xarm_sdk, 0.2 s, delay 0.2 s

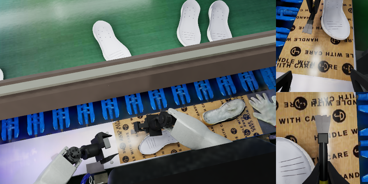R 356 -23 -296, 4 43 -90, 100 -4 3, 11. L 308 150 -273, 12 -78 -62, -99 -15 -1, 89. Camera 165 56 793, 34 -7 -94, -20 -98 0
right.set_servo_cartesian([356.4, -23.1, -295.6, 178.3, -25.8, 88.4])
right.set_gripper_position(108)
left.set_servo_cartesian([308.0, 150.2, -272.8, -179.4, -52.0, -81.9])
left.set_gripper_position(841)

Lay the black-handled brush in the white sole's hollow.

right.set_servo_cartesian([306.8, -80.3, -307.9, 179.0, -25.5, 99.2])
right.set_gripper_position(0)
left.set_servo_cartesian([308.1, 150.1, -272.7, -179.4, -52.0, -82.0])
left.set_gripper_position(846)
